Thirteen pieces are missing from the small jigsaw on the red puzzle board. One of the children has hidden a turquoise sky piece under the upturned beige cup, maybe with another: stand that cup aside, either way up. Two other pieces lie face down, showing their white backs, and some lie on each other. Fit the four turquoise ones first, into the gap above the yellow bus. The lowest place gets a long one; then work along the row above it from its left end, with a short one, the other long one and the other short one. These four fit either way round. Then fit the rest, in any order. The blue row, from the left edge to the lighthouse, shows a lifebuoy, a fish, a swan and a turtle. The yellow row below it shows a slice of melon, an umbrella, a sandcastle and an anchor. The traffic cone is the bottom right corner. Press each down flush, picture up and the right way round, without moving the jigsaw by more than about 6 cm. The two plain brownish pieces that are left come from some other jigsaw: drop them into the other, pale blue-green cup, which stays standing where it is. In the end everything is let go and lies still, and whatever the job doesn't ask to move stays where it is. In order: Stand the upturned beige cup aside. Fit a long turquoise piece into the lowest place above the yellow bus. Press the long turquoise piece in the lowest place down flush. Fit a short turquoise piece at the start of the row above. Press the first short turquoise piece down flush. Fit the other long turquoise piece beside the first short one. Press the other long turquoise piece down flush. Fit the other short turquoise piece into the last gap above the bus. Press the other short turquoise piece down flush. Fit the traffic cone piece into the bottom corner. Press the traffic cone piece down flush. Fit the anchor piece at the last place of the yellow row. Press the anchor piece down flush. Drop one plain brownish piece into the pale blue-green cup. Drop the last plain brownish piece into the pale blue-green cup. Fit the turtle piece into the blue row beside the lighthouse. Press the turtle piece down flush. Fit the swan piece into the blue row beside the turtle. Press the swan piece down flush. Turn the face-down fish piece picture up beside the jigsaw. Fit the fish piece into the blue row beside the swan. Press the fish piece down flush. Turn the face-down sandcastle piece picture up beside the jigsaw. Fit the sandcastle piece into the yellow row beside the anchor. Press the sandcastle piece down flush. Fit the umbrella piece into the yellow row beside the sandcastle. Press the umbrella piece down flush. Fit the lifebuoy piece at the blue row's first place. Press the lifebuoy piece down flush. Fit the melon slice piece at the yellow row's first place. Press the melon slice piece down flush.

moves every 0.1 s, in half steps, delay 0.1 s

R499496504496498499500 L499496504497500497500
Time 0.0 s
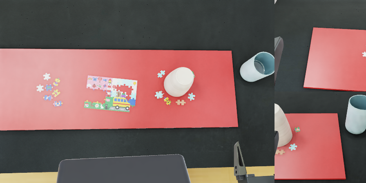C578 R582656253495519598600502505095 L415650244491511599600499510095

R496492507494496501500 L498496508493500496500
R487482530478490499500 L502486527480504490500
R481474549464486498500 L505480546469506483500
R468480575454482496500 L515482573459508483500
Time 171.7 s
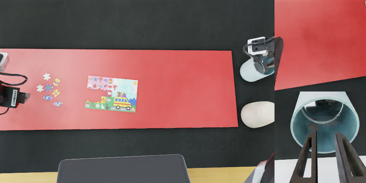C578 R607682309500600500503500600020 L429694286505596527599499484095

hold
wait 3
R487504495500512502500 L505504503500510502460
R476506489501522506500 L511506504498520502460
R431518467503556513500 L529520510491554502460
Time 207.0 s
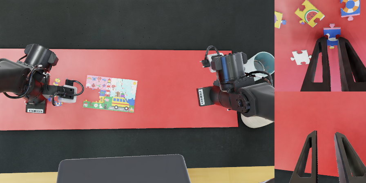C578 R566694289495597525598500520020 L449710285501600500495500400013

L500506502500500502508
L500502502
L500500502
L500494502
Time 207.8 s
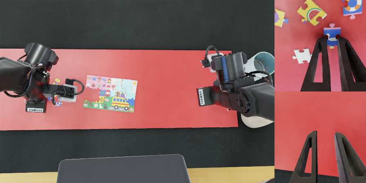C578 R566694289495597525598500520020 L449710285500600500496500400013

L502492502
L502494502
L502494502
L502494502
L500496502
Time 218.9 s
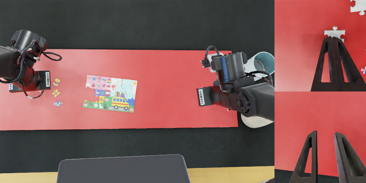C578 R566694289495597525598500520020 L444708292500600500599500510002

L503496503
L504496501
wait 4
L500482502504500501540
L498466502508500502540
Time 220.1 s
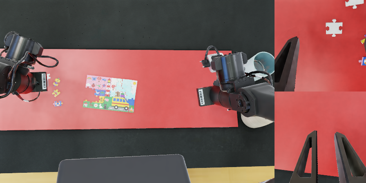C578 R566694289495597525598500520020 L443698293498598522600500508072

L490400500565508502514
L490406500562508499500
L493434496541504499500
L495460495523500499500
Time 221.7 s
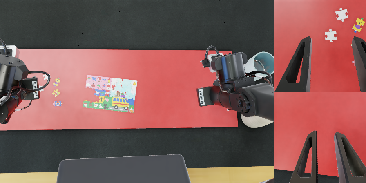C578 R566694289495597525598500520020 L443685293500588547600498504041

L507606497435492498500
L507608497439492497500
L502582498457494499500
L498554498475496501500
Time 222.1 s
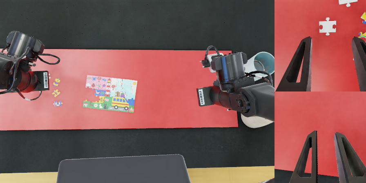C578 R566694289495597525598500520020 L445703293501600509600498509040

L499526496487498501500
L500510500
L500504500
hold
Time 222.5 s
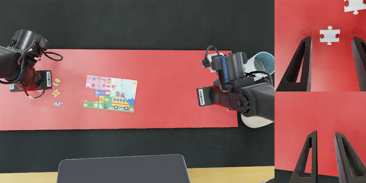C578 R566694289495597525598500520020 L445707293501600502600499510040

hold
hold
hold
hold
hold
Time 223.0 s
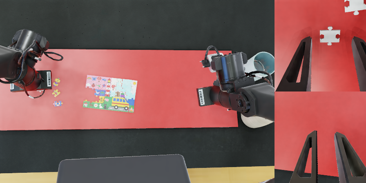C578 R566694289495597525598500520020 L445707293500600501599499510040

hold
L498504498500498500487
L497508495500498500487
L497514493500500500493
L497520495
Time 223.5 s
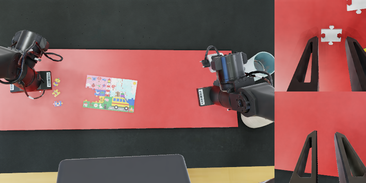C578 R566694289495597525598500520020 L444708292500600501599500511028

L498516498
L498512498
L498506498
L498506498
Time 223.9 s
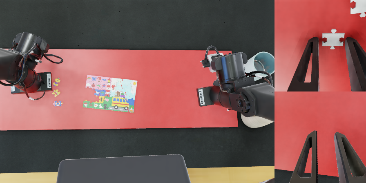C578 R566694289495597525598500520020 L444710292500600501599500511028

L498506498
L500506498
L500506498
L498506498
L500506498
L500506498
L498506498
L498506498
L500506498
L498506498
L498506498
L500500498
L500492498
L500492502
L499492506
L501496506
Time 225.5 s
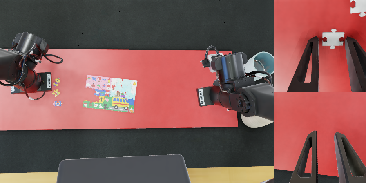C578 R566694289495597525598500520020 L444710292500600501599499511028

L500502502
L500506502
L500508500
L500506500
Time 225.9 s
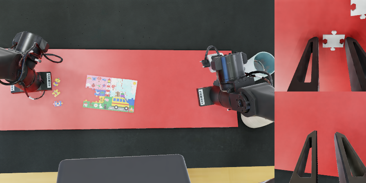C578 R566694289495597525598500520020 L444710292500600501599500511028

L500506500
L500506500
L500506500
L500506500
L500506500
L500506500
L500506500
L500506500
L500506500
L500506500
L500506500
L500506500
L500506500500500500495
L500506500500500500495
L500506498500500500495
L500506498498500500495
L500506498498500500495
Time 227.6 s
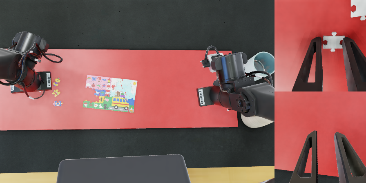C578 R566694289495597525598500520020 L444710293500600502599499511022

L501506496498500500495
L501506496498500500495
L501506496498500500495
L503506497498500500495
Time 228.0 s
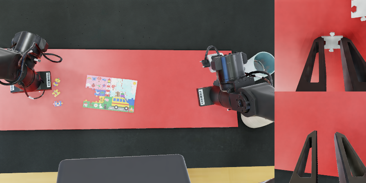C578 R566694289495597525598500520020 L444710293501600502599499511018

L501502496498500500508
L501498496
L501494496
L502488498
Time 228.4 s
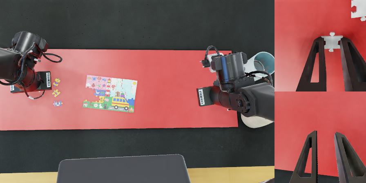C578 R566694289495597525598500520020 L444710293501600502599499512018

L502488500
L502486502
L502488502
L501490504
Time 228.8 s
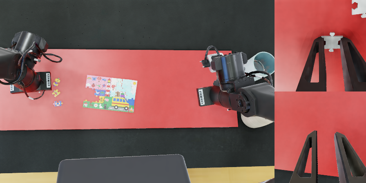C578 R566694289495597525598500520020 L444710292501600500599499511018

L501490504
L503490505
L502490502
L502492502
L502494502
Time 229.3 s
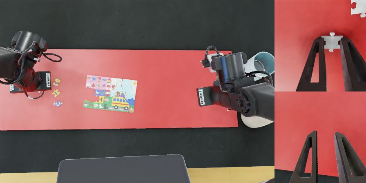C578 R566694289495597525598500520020 L444709292501600501599499511018

hold
hold
hold
hold
R500500500500500500514 L502500500502506500500
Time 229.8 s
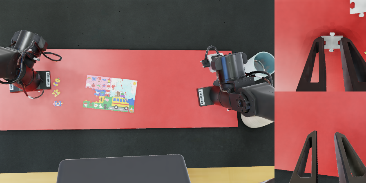C578 R566694289495597525598500520020 L444709292501600501599499512018

R500500500500500500514 L504498501504512501500
R500500500500500500509 L511494504510532500500
L515490507514550501500
L519486506517558497500
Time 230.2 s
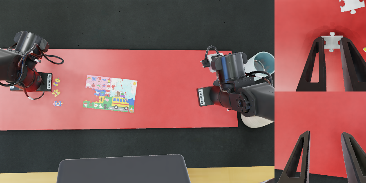C578 R566694289495597525598500520034 L445708293501600504600499495018

L521484509517560496500
L521484507518558494500
L523484507518558492500
L521484507517560489500
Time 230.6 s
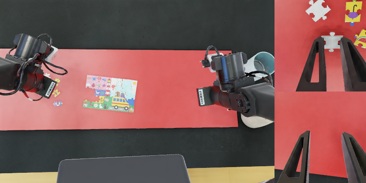C578 R566694289495597525598500520034 L450705295508599515588500452018

L521484509515560489500
L517486508513558488500
L517486508511558486500
L516486510510558484500
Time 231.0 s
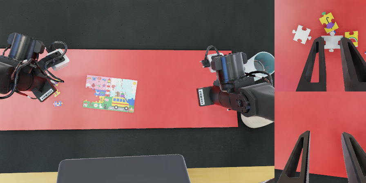C578 R566694289495597525598500520034 L455702296525595517557500418018

L516486512508558483500
L516488512505556485500
L516492510501554484500
L518494510499538484500
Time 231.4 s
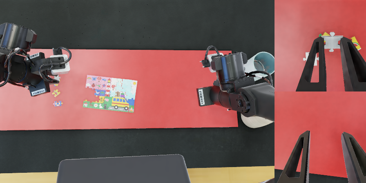C578 R566694289495597525598500520034 L460697298542590509516502401018

L516496512499520484500
L516496510499508484500
L516494510499502484500
L518492510499500484500
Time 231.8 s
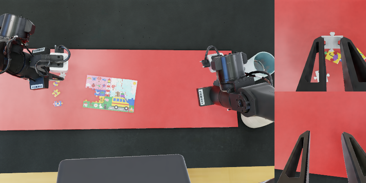C578 R566694289495597525598500520034 L464695299554584502502502400018

L518490510499500484500
L518490510500500482500
L518490512500498482500
L518492512499498484500
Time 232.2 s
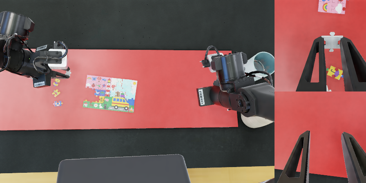C578 R566694289495597525598500520034 L468692300564577501501500400018

L518492510501500484500
L518492510502500482500
L518492510500500482500
L518492510499498484500
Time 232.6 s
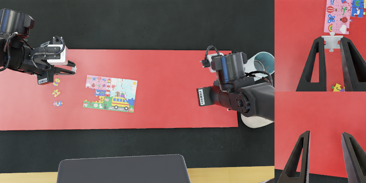C578 R566694289495597525598500520034 L472688302574568501501501400018

L518494510499498484500
L519492508500500482500
L519494506500500482500
L519494506499500484500
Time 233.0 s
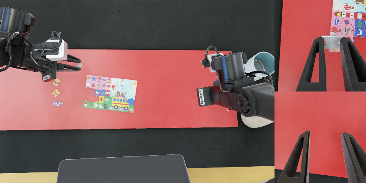C578 R566694289495597525598500520034 L477685304582558502502501400018

L519494506499500484500
R489498502497498505500 L519494506499500484500
R480494506495498513500 L522494505499500484500
R447486519487496534500 L522494505499502484500
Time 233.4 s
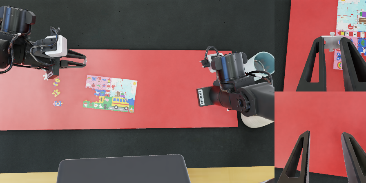C578 R565694289493597524598502521034 L480682306588547503502501400018

R420480532481494551500 L521494507500502482500
R407480542479494559500 L521494507500500482500
R405480541477496561500 L520496504499500484500
R403480541477498561500 L522496503499502484500
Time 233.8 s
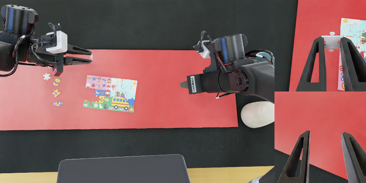C578 R547688294456589511588541523034 L485679308594535503502501400018

R403480541478498563500 L521494507500500482500
R401482540480498565500 L522494505500500482500
R403484541480500563500 L520496502501502484500
R400484538482500564500 L520500504499502484500
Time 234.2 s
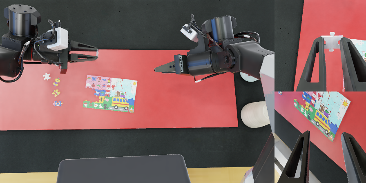C578 R528682302420560499559580513034 L489676309597523503502501400018

R398482536484500564500 L522502505500500482500
R401484532489502563500 L522508505500500482500
R406490527489502561500 L522514501499502484500
R427492517492502549500 L520516502501502486500
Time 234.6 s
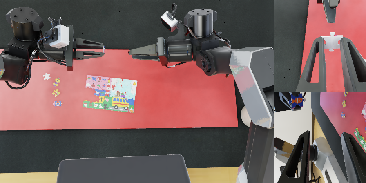C578 R509677310402522498522598503034 L493673311600509503503501400018

R441494508493500541500 L520516502501502486500
R460500496496498528500 L512516501498500489500
R480508490499496514500 L508516500499500494500
R493510492 L504512499
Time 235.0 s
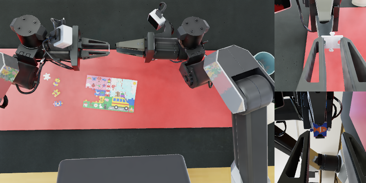C578 R501675313400501499501600500034 L496674312600500502502501400018

R498506498 L502510498
L500506498
L500504498
L500504498
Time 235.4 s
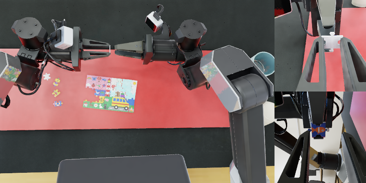C578 R500676312400500498500600499034 L496674312600500502502501400018

L500504500
L500504500
hold
hold
hold
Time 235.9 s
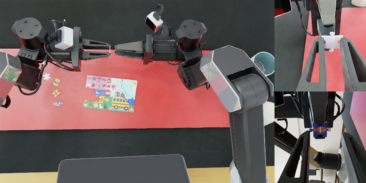C578 R500676312400500498500600499034 L496675312600500502502501400018

hold
R498500500
R495498497
R489494496
R483492494
R480494496
R480496498
R484496499
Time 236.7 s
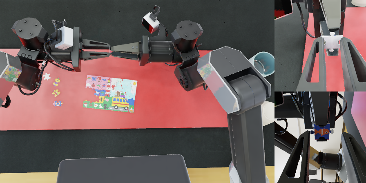C578 R498676311400500497500600499034 L496675312600500502502501400018

R488498499
R494500501
hold
hold
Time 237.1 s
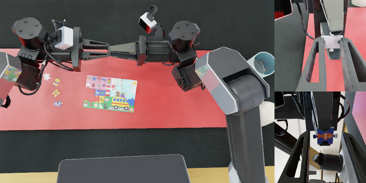C578 R496675311400500497500600499034 L496675312600500502502501400018

hold
R498500502500500500495
R500500500500500500495
R500498500500500500495
R500500500500500500495
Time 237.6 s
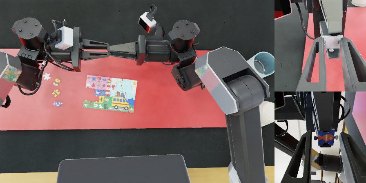C578 R496675311400500497500600499030 L496675312600500502502501400018

R500502500500500500495
R500500500500500500495
R500498500500500500495
R500500500500500500495
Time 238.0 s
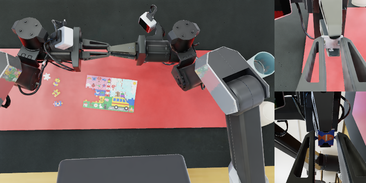C578 R496675311400500497500600499023 L496675312600500502502501400018

R500502500500500500495
R500500500500500500495
R500498500500500500495
R500500500500500500495
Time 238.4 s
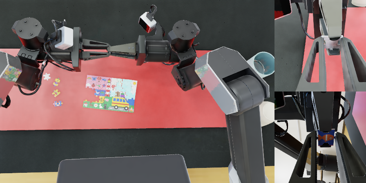C578 R496675311400500497500600499021 L496675312600500502502501400018

R500500500500500500509
hold
hold
hold
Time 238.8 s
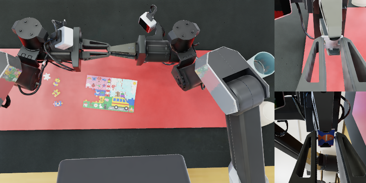C578 R496675311400500497500600499021 L496675312600500502502501400018

L500500500500500500514
L498500500500500500514
L498500500500500500508
hold
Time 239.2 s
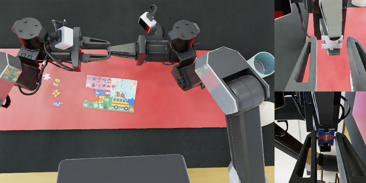C578 R496675311400500497500600499021 L496675312600500502502501400031

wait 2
L489504496501494506500
L477508491499486514500
L437512478492462535500
L401514467489442553500
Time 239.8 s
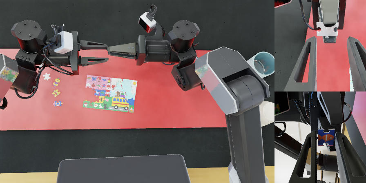C578 R496675311400500497500600499021 L493679311599508511511501401031

R499504496499500496500 L377508451479434559500
R498508491500500490500 L372504446475432560500
R496516472502500472500 L371506444468430556500
R493522456501500457500 L375506445462430551500
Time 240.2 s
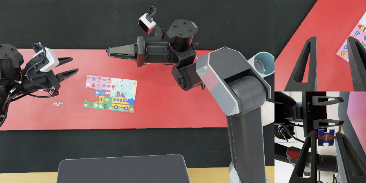C578 R495678310400507498507600500021 L469686303570553548557499418031

R490524441497498446500 L377508445456432544500
R489528436500496443500 L381510446451432539500
R487528436500496443500 L383512453447434530500
R487528438502496443500 L388512458446436521500
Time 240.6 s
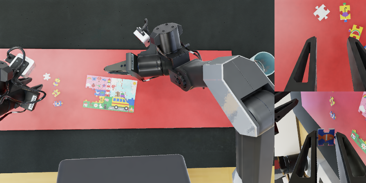C578 R495686299411546498546589499021 L444692291523586545590499457031

R485528437502496443500 L420510475462456514500
R485530437502496443500 L453506488478476508500
R485530435502496443500 L480504496489490502500
R485532437502496443500 L492502500
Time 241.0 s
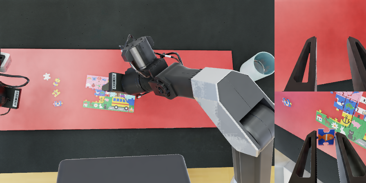C578 R494694288439579499579561501021 L430694286505596528599500483031

R481534435500496443500
R483542435498496440500
R483542437500494445500
R484542441501496447500
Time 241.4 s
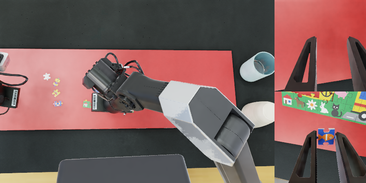C578 R493700276477597500597523501021 L429694287505596527599500484031

R486540458500496463500
R487540473498496479500
R498530491500500490500
R498520500
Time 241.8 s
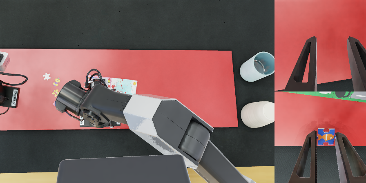C578 R491708269500600500600500503021 L429694287505596527599500484031

R498510500
R498508502
R500506500
R500504500
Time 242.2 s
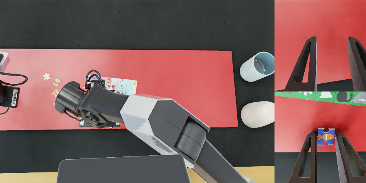C578 R491709269501600500600499503021 L429694287505596527599500484031

hold
hold
R500504500
hold
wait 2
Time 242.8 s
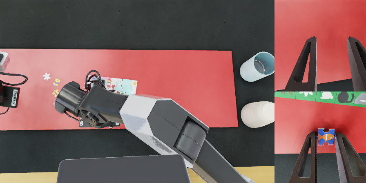C578 R491710269501600500600499503021 L429694287505596527599500484031

R500500500500500500514
R500500500500500500508
hold
hold
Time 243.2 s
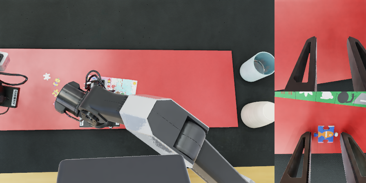C578 R491710268501600500600499503031 L429694287505596527599500484031

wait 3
R500494500
R500490500
R500484502
R498482502
